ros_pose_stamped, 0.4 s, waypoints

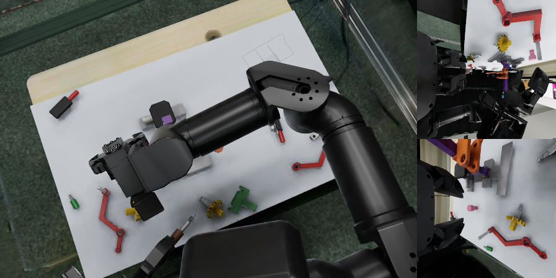R 445 136 93, 46 9 -88, -14 99 2, 62. L 187 101 119, 46 -87 -19, 11 -15 98, 20. Camera 131 40 1046, 25 -12 -96, -39 -92 1
right_pose: {position: {x: 0.4445, y: 0.1361, z: 0.0926}, orientation: {x: -0.066, y: 0.968, z: 0.028, w: 0.242}}
right_gripper: {position: 0.0622}
left_pose: {position: {x: 0.1868, y: 0.1008, z: 0.1189}, orientation: {x: 0.745, y: 0.194, z: 0.144, w: 0.621}}
left_gripper: {position: 0.0196}

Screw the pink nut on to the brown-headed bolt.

right_pose: {position: {x: 0.4457, y: 0.1376, z: 0.0753}, orientation: {x: -0.074, y: 0.967, z: 0.018, w: 0.244}}
right_gripper: {position: 0.0619}
left_pose: {position: {x: 0.1870, y: 0.1006, z: 0.1191}, orientation: {x: 0.745, y: 0.193, z: 0.145, w: 0.622}}
left_gripper: {position: 0.0000}
